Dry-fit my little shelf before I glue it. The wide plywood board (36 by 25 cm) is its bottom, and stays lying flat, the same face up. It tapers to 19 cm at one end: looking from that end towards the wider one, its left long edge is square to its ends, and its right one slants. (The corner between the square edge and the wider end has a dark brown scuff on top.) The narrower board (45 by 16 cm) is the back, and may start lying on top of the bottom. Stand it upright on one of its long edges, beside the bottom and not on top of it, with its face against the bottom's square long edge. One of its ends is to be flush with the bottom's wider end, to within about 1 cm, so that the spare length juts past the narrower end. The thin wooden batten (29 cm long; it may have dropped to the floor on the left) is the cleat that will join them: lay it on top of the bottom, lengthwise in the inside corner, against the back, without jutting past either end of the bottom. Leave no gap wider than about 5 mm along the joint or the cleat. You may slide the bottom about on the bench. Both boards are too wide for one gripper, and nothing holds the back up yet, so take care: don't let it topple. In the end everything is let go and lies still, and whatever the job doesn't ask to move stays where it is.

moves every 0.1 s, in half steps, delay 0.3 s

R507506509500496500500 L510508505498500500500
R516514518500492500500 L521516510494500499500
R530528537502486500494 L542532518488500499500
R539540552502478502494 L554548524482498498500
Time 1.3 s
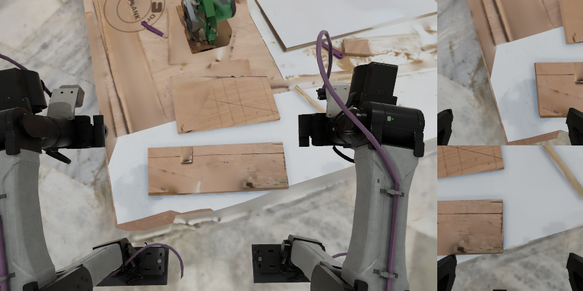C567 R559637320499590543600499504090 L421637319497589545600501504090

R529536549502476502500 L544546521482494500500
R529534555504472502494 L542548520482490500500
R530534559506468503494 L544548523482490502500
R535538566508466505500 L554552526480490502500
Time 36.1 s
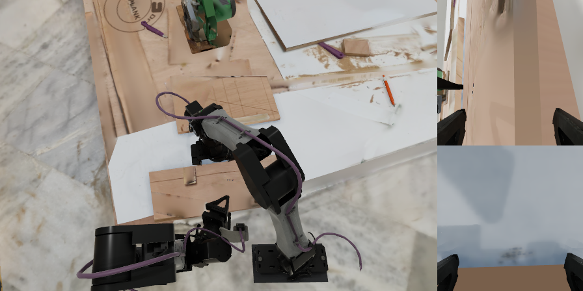C567 R495706324503599489599498514086 L506703289545543578508585448069

R503488472498494502500
R502488478498494504500
R502488480
R502488480
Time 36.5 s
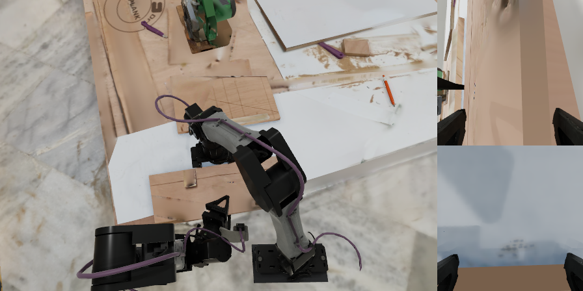C567 R495706322503599490599498516086 L506703289545543578508585448069

R502488480
R502488484
R499490490
R499492494
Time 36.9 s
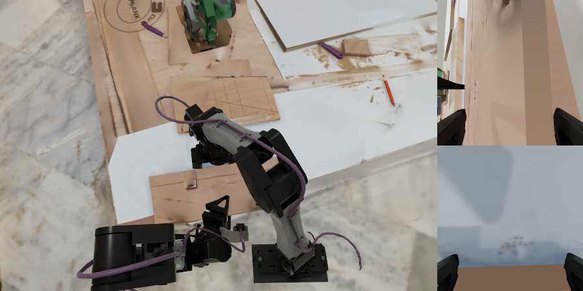C567 R496706322503599490599498516086 L506703289545543578508585448069

R499496494
R498498496
hold
hold
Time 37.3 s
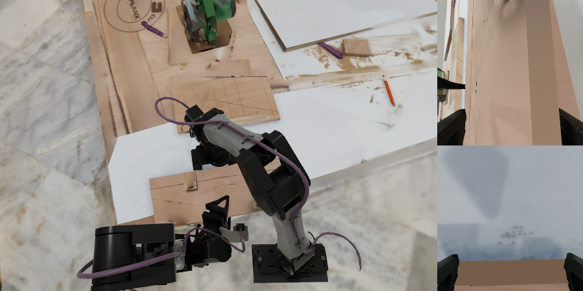C567 R496705321503599490598499518086 L506703289545543578508585448069

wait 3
L500500502
L500498502
L500494502
L500492504
L500488504
L500486504
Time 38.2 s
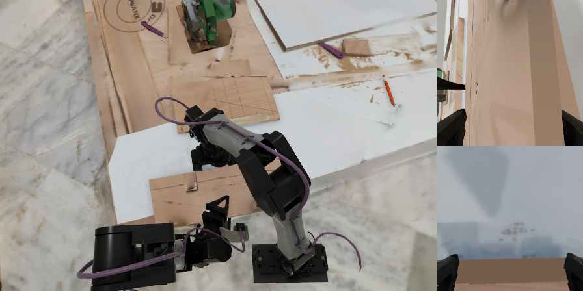C567 R496704320502599489598500518086 L506703289545543578508585448069

L500476502500500502493
R500500504 L502470504500500500493
R502500504 L501464508502498498490
L501464510504496498493
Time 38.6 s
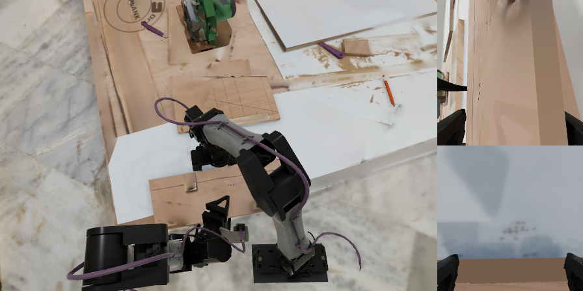C567 R496704320502599489598500518086 L507702288545545577507585447068

R502500504 L499462512504494498490
L498460516506494499493
L498458518506494499490
R504502502 L498460520506494499493
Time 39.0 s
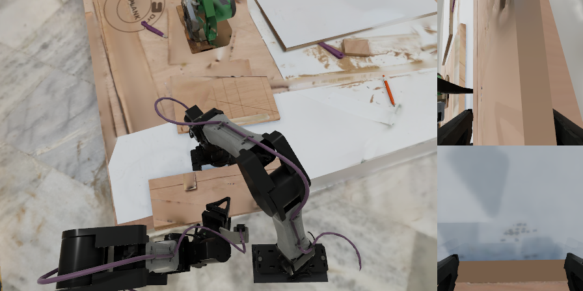C567 R495704320502599489598500518086 L507698287547546575505584446056

R502502502 L498460522506494499489
R504502502 L500462522506494501492
R504502502 L500470520506494501500
R504504500 L500472520506494501490
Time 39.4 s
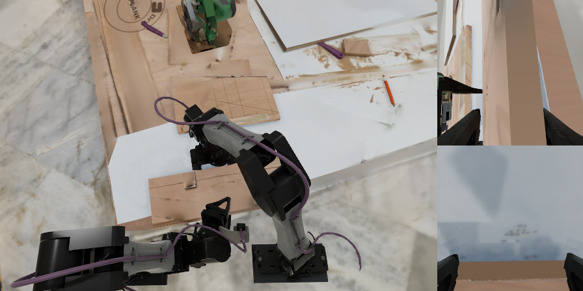C567 R495704321502599490598500518086 L507694287547546575506584445044

R502506500 L500472520506494499490
R502506500 L500470520506494499494
R502506500 L500470522506494497486
R504508502 L500470522506494499486
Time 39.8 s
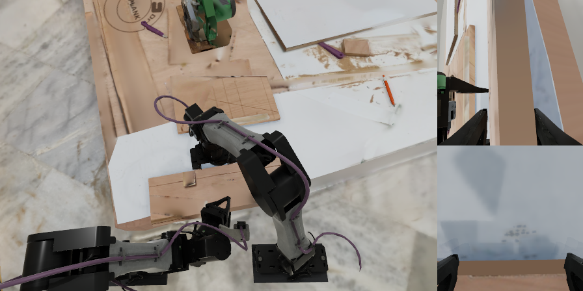C567 R495704321502599490598500518086 L506691288547546575505584445032

R502508502 L502476520504496498482
R502508502 L501488512500498500484
R500508500 L501492510500498500478
R500508500 L501492510500498500478
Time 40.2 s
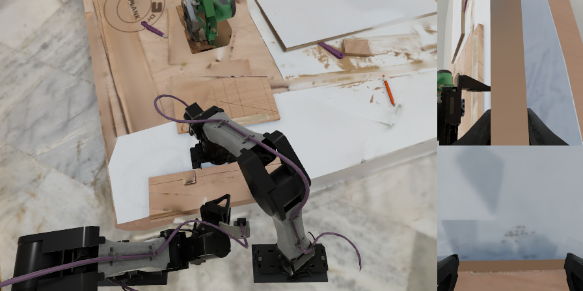C567 R495703322502599490598500518086 L506688290546544577507585448023

R500510500 L501494508502498500478
R502508500 L501494508
R502508500 L501494508
R500506500 L501494508
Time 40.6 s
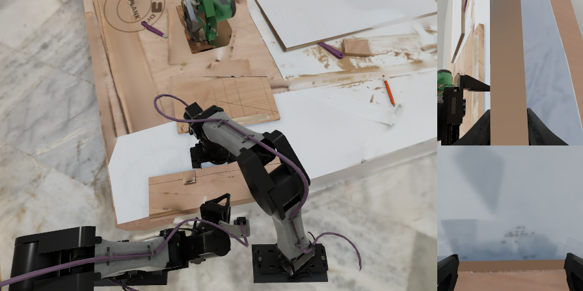C567 R495703322502599490598500518086 L506687290546544577507585447023

R500506500 L501494508
R500504500 L501494508
L501494506
L501494506
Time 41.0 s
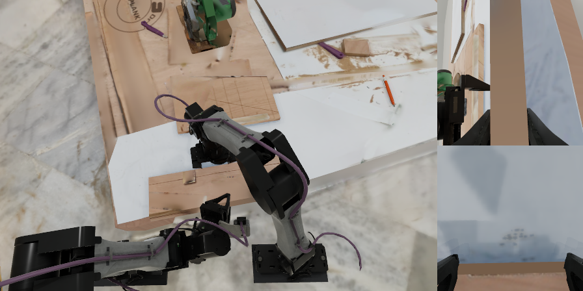C567 R495704322502599489598500518086 L506687291546544577507584447023

L500496504
L500496504
L500496504
L500496504
L500496504
R500502496 L500496502
R500502496 L500496502
R500502496
L500496502
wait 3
R500492500
R500482504
R501458514500500500500
R504434524502500500500
R513412533508500505500 L502498502
R520404542513498507500 L504500498496502498490
